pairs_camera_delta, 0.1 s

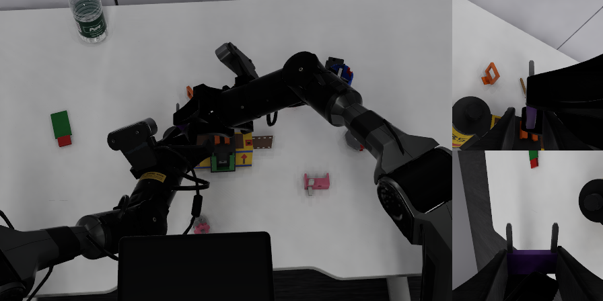R -61 -46 1098, -84 26 48, 54 36 76, 37. L -68 -29 1099, 24 -60 76, 84 -26 -47, 20. Camera 1144, 0 -45 -89

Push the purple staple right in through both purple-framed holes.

R: position x=+0 y=+0 z=+0 rotation rx=+0.0 ry=+0.1 rz=-0.1 grip=-11 | L: position x=+2 y=-2 z=+0 rotation rx=-0.1 ry=+0.3 rz=+0.1 grip=-1
